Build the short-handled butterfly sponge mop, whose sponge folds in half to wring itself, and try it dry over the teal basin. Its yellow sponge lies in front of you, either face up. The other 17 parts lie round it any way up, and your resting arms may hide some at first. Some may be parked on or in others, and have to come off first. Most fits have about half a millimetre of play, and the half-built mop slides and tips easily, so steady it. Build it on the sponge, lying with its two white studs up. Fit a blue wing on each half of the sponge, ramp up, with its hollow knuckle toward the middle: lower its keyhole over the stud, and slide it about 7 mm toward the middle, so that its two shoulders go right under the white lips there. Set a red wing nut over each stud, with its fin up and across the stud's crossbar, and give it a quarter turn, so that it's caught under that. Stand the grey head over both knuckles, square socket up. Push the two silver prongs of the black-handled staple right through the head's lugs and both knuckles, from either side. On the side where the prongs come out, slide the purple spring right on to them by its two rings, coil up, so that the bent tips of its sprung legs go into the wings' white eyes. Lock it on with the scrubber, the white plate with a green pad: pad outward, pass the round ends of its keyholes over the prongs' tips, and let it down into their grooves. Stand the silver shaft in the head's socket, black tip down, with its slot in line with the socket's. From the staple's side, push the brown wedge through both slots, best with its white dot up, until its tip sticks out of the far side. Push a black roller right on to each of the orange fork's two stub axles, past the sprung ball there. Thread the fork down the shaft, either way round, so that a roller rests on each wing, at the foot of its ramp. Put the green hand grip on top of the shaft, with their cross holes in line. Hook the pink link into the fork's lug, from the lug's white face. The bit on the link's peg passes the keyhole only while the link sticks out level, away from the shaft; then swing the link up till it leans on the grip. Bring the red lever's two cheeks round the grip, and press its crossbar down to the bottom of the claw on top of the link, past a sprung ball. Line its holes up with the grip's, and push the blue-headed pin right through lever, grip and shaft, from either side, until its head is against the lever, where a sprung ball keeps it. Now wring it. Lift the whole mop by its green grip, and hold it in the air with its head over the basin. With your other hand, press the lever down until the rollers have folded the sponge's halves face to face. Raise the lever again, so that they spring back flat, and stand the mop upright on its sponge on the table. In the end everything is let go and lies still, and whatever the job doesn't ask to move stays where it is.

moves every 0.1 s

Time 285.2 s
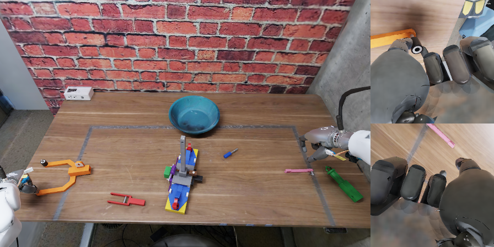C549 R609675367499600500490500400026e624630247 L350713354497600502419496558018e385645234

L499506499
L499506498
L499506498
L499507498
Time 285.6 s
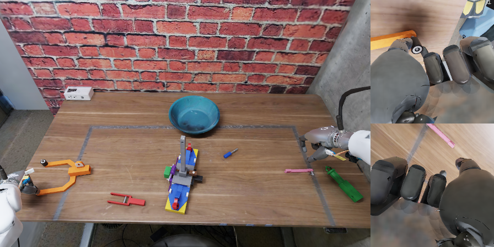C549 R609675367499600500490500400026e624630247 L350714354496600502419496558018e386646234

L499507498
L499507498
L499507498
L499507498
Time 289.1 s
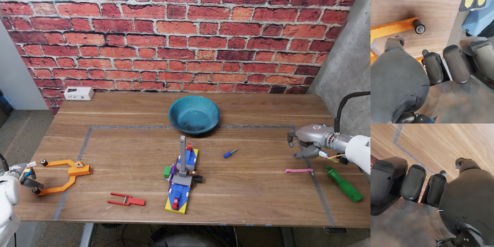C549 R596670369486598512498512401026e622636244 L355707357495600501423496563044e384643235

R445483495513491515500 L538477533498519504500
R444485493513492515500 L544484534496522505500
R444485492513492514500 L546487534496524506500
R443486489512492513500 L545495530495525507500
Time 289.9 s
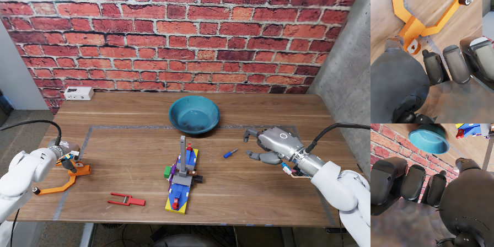C549 R551657364446575538508549413026e608654234 L387703375478597496476498597045e377631254

R440489483510492513500 L513513506497511504500
R439489482510492512500 L504508503498505503500
R439488481510492512500 L502502502
R439487480510492512500 L499499502e503507499
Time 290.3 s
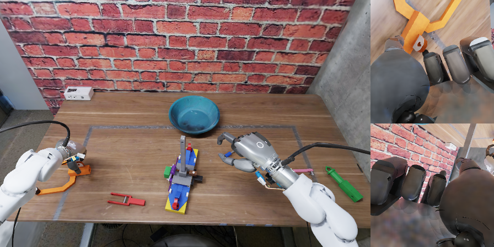C549 R525651358429557542507565425026e598662231 L390707376473596495485501599045e378631257

R439487481510492512500 L499499501e503508498
R439487480510493511500
R441488480509493511500
R448489481507494509500e480510504
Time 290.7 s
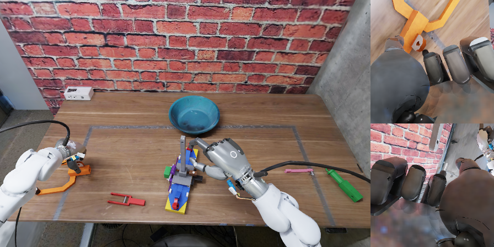C549 R505647351419541542504575434026e589668231 L390706377473596496485500599045e379633256

R455491483506495508500
R467493486505496506500
R474496489503497504500
R487497495
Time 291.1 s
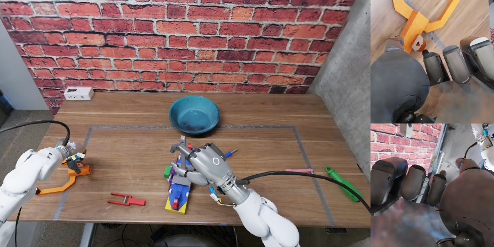C549 R490644346414532540501580440026e583670232 L390707377473596496485500599045e379633256

R494498498
hold
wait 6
L493505500
L486511499501500499500
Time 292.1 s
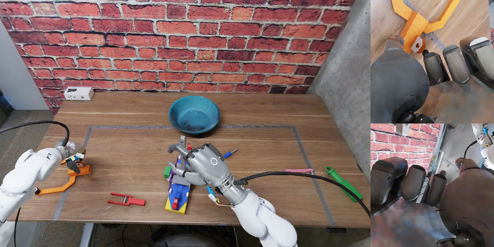C549 R489644346414531540501580440026e582670232 L389708377474596496485500599045e379633256

L483514497
L485514496
L489511497
L493510499
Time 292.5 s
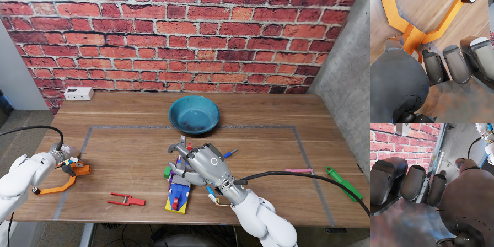C549 R489644346414531540501580440026e582670232 L383712376474597497485499599045e378633255

L497510499
L498509499
L499505501
L499505502
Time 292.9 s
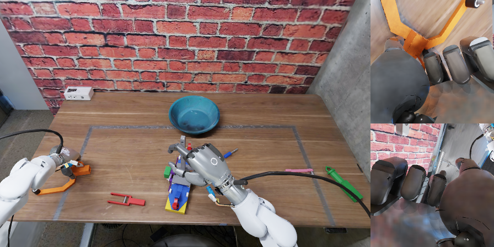C549 R489644346414531540501580440026e582670232 L382716375474596496485500599045e379634255

L499506502
L499504502
L500502502
L501501502
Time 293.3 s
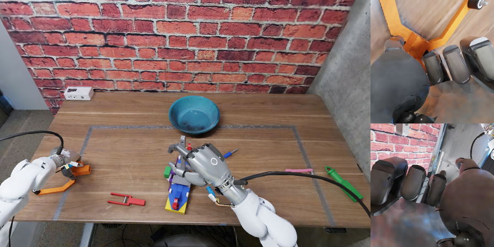C549 R489644346414531540501580440026e582670232 L381718375474596496485500599045e379635256

hold
hold
L500499502501500500460
L500499502501500500460
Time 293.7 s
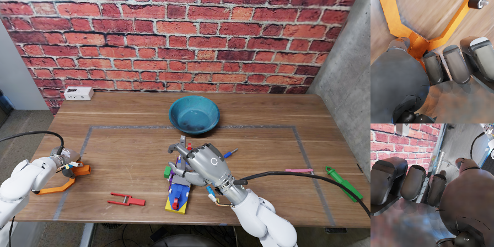C549 R489644346414531540501580440026e582670232 L381718376474597497485499599025e379635256

L500499501500500500477
L500500500500500500477
L500500500500500500477
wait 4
L501485500
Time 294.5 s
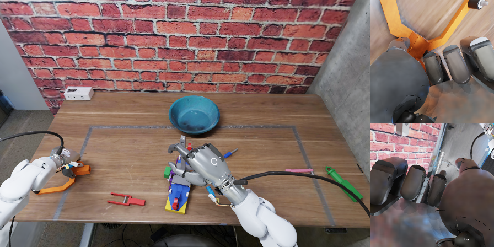C549 R489644346414531540501580440026e582670232 L382717375474597496485500599026e379634255

L501470500
L512454502501502493490
L524449502501503485490
L532449501501504482490
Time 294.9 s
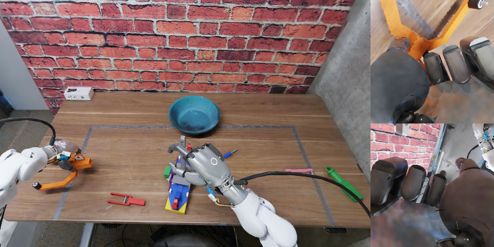C549 R489644346414531540501580440026e582670232 L389701375489599496487503599026e377630254

L536452501501504481490
L541455500500504481490e503507500
L543458500500504480490e504511502
L547457503502504479490
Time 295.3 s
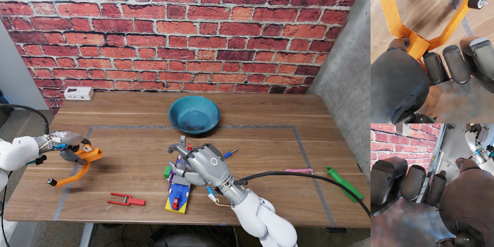C549 R489644346414531540501580440026e582670232 L407685373518598493495508600026e377631254

L546458504502503480490
L549462502501503480490
L550463502501504480490
L552466501501504480490
